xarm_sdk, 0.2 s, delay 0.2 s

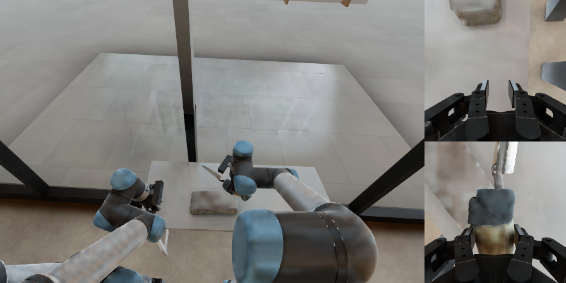R 440 -104 140, 0 0 -100, 88 -47 0, 48. L 334 246 135, 16 -21 -96, -99 -4 -15, 28. Camera -68 2 1003, 68 2 -73, 5 -100 3
right.set_servo_cartesian([440.3, -104.2, 139.9, 180.0, -0.3, 62.2])
right.set_gripper_position(484)
left.set_servo_cartesian([334.0, 245.7, 135.2, -171.0, -12.6, -89.7])
left.set_gripper_position(276)

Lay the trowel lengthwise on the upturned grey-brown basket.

right.set_servo_cartesian([411.0, -41.4, 129.9, 179.9, -0.3, 96.3])
right.set_gripper_position(83)
left.set_servo_cartesian([334.3, 245.8, 135.4, -171.0, -12.5, -89.6])
left.set_gripper_position(280)
